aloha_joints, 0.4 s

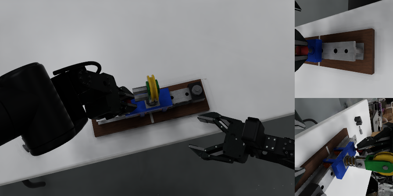R joints -17 -44 72 -80 -30 -21 8, 325 -74 44, 44 79 -42, 87 -49 0, 68. L joints -73 38 -108 -89 -135 -23 26, 415 76 103, 2 -51 -86, 100 4 0, 18. Camera 212 70 825, 27 -5 -96, -19 -98 0
[-1.276, 0.665, -1.893, -1.561, -2.364, -0.408, 0.447, 0.17, -0.296, -0.773, 1.248, -1.394, -0.530, -0.372, 0.146, 0.64]

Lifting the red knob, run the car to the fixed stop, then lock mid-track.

[-1.280, 0.670, -1.897, -1.560, -2.366, -0.411, 0.452, 0.00, -0.296, -0.773, 1.248, -1.394, -0.530, -0.372, 0.146, 0.65]
